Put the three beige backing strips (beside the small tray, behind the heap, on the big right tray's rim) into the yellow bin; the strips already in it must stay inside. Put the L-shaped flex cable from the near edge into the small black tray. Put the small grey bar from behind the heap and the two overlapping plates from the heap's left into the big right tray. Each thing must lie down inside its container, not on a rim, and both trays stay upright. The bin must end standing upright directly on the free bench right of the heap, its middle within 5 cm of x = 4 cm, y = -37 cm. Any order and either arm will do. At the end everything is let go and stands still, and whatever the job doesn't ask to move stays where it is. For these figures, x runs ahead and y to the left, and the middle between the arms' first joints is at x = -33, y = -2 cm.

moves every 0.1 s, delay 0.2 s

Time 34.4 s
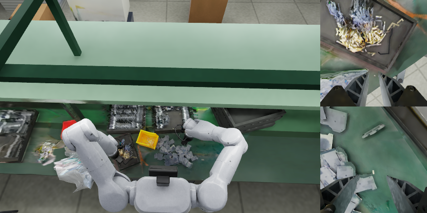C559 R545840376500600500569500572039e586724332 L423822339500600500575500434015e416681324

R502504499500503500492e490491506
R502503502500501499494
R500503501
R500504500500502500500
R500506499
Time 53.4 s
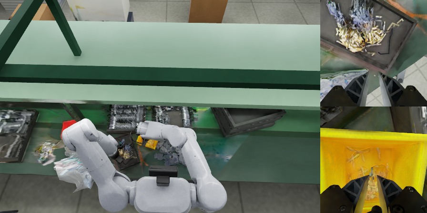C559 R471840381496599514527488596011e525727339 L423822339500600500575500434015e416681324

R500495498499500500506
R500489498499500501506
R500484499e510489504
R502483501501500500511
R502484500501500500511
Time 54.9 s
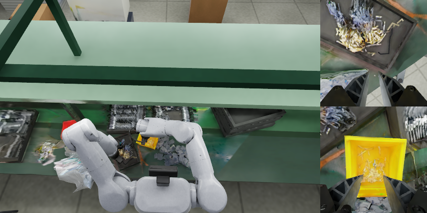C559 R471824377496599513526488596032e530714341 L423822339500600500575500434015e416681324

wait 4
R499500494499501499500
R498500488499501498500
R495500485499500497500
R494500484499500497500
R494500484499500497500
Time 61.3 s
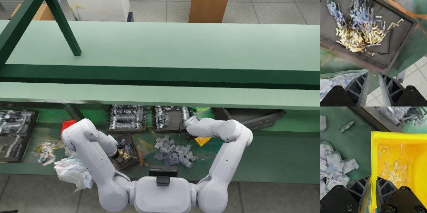C559 R559823376515598511579481558004e582699330 L423822339500600500575500434015e416681324

R536513467498513504497e533508475
R525511474498510503497e524506480
R513506484499506502497e514504488
R505502493e506502494
R500500498
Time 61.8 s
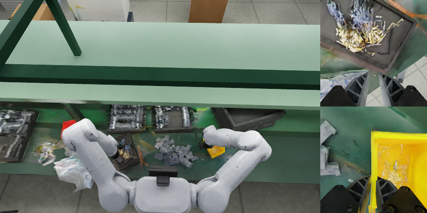C559 R579829360511599504591488539004e598702319 L423822339500600500575500434015e416681324

hold
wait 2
R499506500
R500512500
R501512499
R500509499
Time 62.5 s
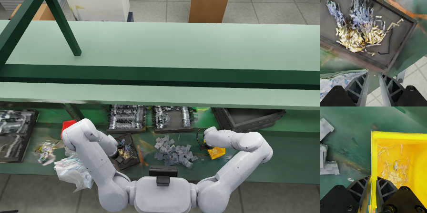C559 R580831359511599505592488538004e599703318 L423822339500600500575500434015e416681324

R499508500
R499508500
R499507500
R500504500500499500527
R500503500500500500527
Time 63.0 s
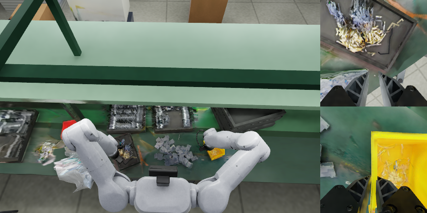C559 R580835359511599504592488538004e599706320 L423822339500600500575500434015e416681324

R500501499500500500519
hold
hold
hold
hold
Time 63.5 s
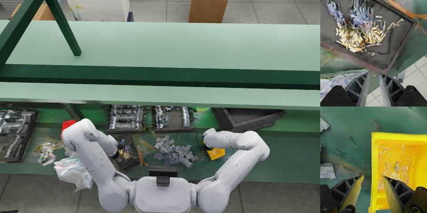C559 R580835359511599505592488538029e598706320 L423822339500600500575500434015e416681324

R500495499
R499489499
R498487501
R498486501
R499485500
R499484500
R498484500
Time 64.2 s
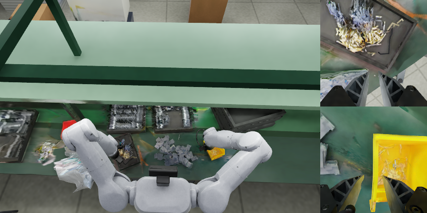C559 R579830358511599504591488539029e599703318 L423822339500600500575500434015e416681324

R498486501
R499487501
R499486500
R499488500
R499494501
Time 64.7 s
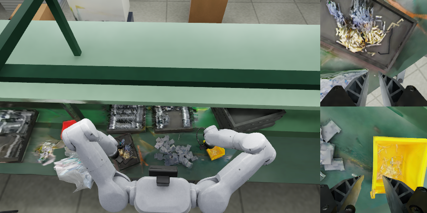C559 R578823358511599504591488539029e600699315 L423822339500600500575500434015e416681324

R500498500
hold
hold
R497501506501501500500e498502504
R488504522504503500500e492508513
R473508541507505500500e484516524
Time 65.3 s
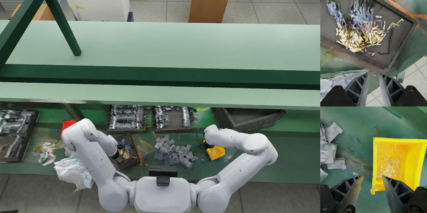C559 R578821358511599505592488538029e600698315 L423822339500600500575500434015e416681324

R456514551509507502500e476526533
R439521549508510505500e471536535
R428526538505513507500e468544534
R423529525502515509500e467549528
R427529510498515509500e470548521
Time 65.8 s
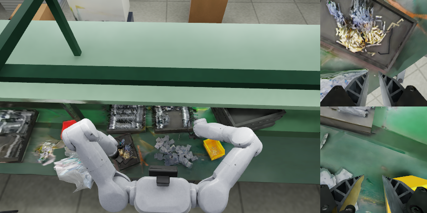C559 R560826381509598517597488521029e592709326 L423822339500600500575500434015e416681324

R440525499496513508500e475541513
R461517496497509506500e484526507
R483509497498504502500e493511503
R496503499
hold
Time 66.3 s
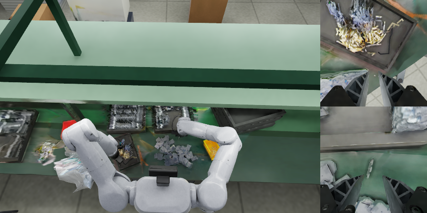C559 R533837386501599514600500499029e581726335 L423822339500600500575500434015e416681324

hold
hold
R498505502
R497511503
R497511502
R497512501
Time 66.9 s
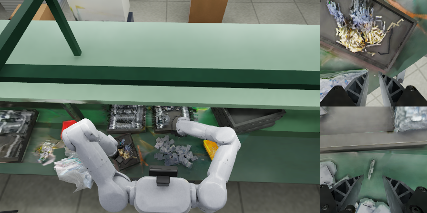C559 R532838387501599514600499498029e579728335 L423822339500600500575500434015e416681324

R498514502
R499511501
R500508500
R500507501
R500506500
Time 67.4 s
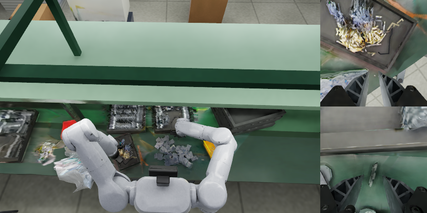C559 R531844388501599514600500498030e577732336 L423822339500600500575500434015e416681324

R500504500
R500503500
R500503500
R500502500500499500471
R500501500500499500471
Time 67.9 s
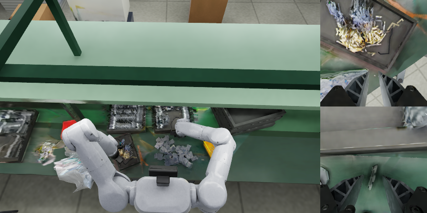C559 R531846388501599514600500498030e576733336 L423822339500600500575500434015e416681324

R499501499500500500484
R499501499500500500493
R500501499500500500493
R500501499500500500493
R500495499
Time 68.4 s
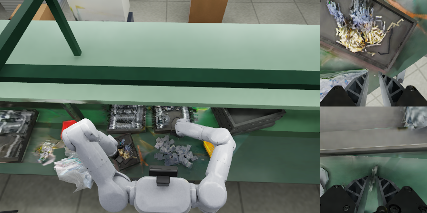C559 R531846388501599514600499499008e576733336 L423822339500600500575500434015e416681324

R500489498
R501489500
R501487501
R501485500
R501483501
R501483501
